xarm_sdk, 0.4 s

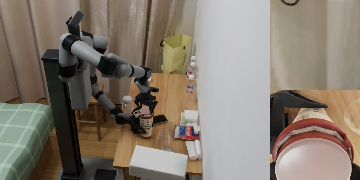R 382 -90 190, 5 -2 -100, 88 -48 5, 72. L 396 -97 60, 86 -52 0, -52 -86 0, 70. Camera 474 -1535 1319, -9 82 -56, 99 11 0
right.set_servo_cartesian([381.9, -89.5, 190.4, 177.2, -0.3, 61.3])
right.set_gripper_position(678)
left.set_servo_cartesian([395.8, -97.5, 60.0, 133.1, -89.9, 15.9])
left.set_gripper_position(665)

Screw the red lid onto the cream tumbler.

right.set_servo_cartesian([381.4, -88.6, 193.4, 178.1, -0.7, 57.9])
right.set_gripper_position(293)
left.set_servo_cartesian([395.8, -97.6, 59.9, 139.5, -89.8, 9.5])
left.set_gripper_position(282)
